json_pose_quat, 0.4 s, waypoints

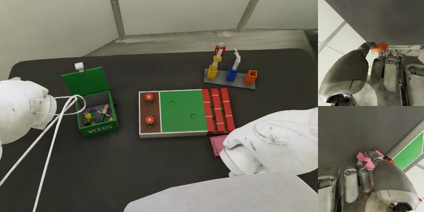R 345 -160 30, -11 29 -95, -5 95 29, 17, tips -47 -78 195, -44 -102 195, -28 -73 100, -8 -77 94, 10 -85 84. L 541 477 120, 42 7 -90, -19 98 -1, 16, tips -46 80 192, -46 105 190, -28 77 99, -7 79 94, 11 86 83. Camera 174 71 766, 45 -2 -89, -4 -100 0
{"right": {"position": [0.345, -0.160, 0.030], "rotation": [0.051, 0.031, -0.987, -0.148], "gripper": 0.017, "thumb": [-0.047, -0.078, 0.195], "index": [-0.044, -0.102, 0.195], "middle": [-0.028, -0.073, 0.100], "ring": [-0.008, -0.077, 0.094], "little": [0.010, -0.085, 0.084]}, "left": {"position": [0.541, 0.477, 0.120], "rotation": [0.218, -0.094, 0.971, 0.014], "gripper": 0.016, "thumb": [-0.046, 0.080, 0.192], "index": [-0.046, 0.105, 0.190], "middle": [-0.028, 0.077, 0.099], "ring": [-0.007, 0.079, 0.094], "little": [0.011, 0.086, 0.083]}}

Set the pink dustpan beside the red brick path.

{"right": {"position": [0.364, -0.157, 0.028], "rotation": [0.053, 0.033, -0.987, -0.147], "gripper": 0.000, "thumb": [-0.047, -0.077, 0.195]}, "left": {"rotation": [0.218, -0.093, 0.971, 0.014], "gripper": 0.000}}
